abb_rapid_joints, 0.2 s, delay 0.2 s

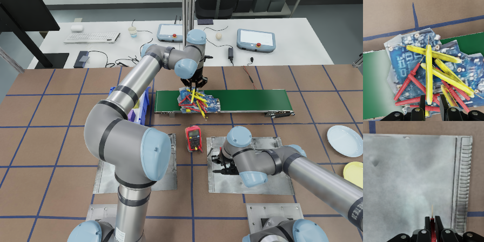R joints 105 -96 139 -133 -90 195, 301 -152 67, 0 0 -100, 0 100 0, 10. L joints -110 -130 -58 -81 90 -11, 671 -18 180, 0 0 -100, -17 -99 0, 22. Camera 48 39 930, 50 1 -87, -1 -100 -1
T_ROB_R: MoveAbsJ [105.0,-95.7,138.5,-132.8,-90.1,194.9], vmax, fine, tool0;
T_ROB_R: g_MoveTo 9.9;
T_ROB_L: MoveAbsJ [-110.1,-129.9,-58.2,-80.8,89.6,-10.6], vmax, fine, tool0;
T_ROB_L: g_MoveTo 22.1;

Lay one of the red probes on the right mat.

T_ROB_R: MoveAbsJ [105.1,-93.5,139.8,-136.3,-90.1,194.9], vmax, fine, tool0;
T_ROB_R: g_MoveTo 0.5;
T_ROB_L: MoveAbsJ [-110.2,-129.4,-60.5,-79.0,89.6,-10.6], vmax, fine, tool0;
T_ROB_L: g_MoveTo 21.9;
